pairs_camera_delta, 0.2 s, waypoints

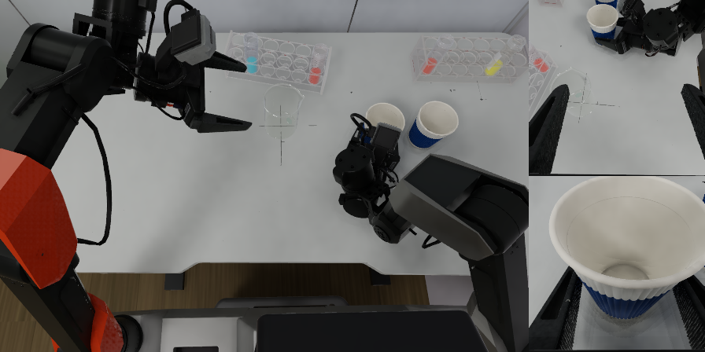R 233 -87 744, 34 -76 56, 93 33 -12, 63. L -35 -113 506, 90 7 43, 9 93 -35, 87. Camera 698, 0 -36 -93

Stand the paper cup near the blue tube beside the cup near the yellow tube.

R: position x=+1 y=+1 z=+1 rotation rx=-0.5 ry=+0.0 rz=-0.1 grip=+29 | L: position x=+0 y=+0 z=+0 rotation rx=-0.1 ry=+0.0 rz=+0.0 grip=+1
